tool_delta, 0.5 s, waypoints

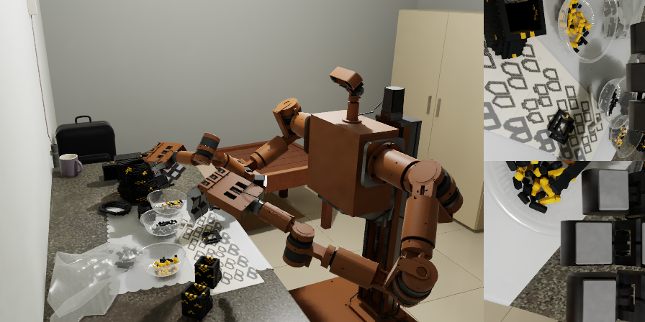R -307 750 1760, 37 93 3, -8 7 -99, 8, tips -135 -60 124, -118 -79 114, -84 -96 111, -63 -121 99. L -33 642 1309, 9 93 37, -98 15 -13, 78, tips -134 52 135, -170 140 128, -145 168 127, -119 192 115. Base. Head -9 43. Camera 868, 0 34 94, 100 0 0

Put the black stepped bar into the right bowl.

R482504549499501500499t500501501i500500500m499499500r500500500 L500500500500500500499t501500500i499500500m500500500r500500500 B500500500 E500499
